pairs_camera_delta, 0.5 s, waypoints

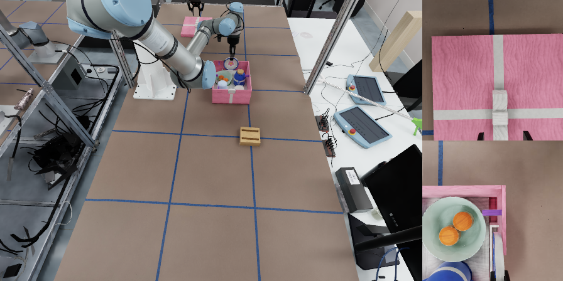R 133 -537 1402, 0 55 84, 3 -84 55, 12. L -122 -1052 1796, -1 57 82, -100 -5 2, 49. Camera 1004, 0 -56 -83

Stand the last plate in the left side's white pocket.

R: position x=+0 y=+15 z=+21 rotation rx=-0.1 ry=+0.0 rz=+0.1 grip=-12 | L: position x=+0 y=+0 z=+0 grip=-1
